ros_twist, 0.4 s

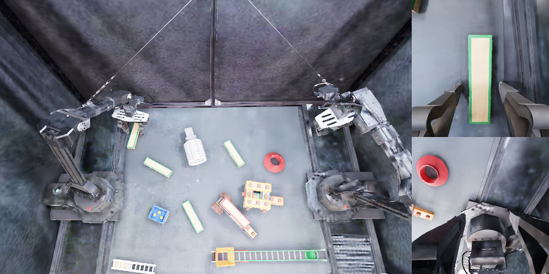R 191 -396 234, 0 0 -100, 35 -94 0, 54. L 290 360 14, -26 4 -97, 16 99 0, 55. Camera -188 18 1056, 40 2 -92, 0 -100 -2

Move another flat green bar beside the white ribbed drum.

right_twist: {linear: {x: 0.000, y: 0.000, z: 0.000}, angular: {x: 0.00, y: 0.00, z: 0.00}}
right_gripper: {position: 0.056}
left_twist: {linear: {x: 0.001, y: -0.001, z: 0.000}, angular: {x: 0.00, y: 0.00, z: 0.00}}
left_gripper: {position: 0.052}
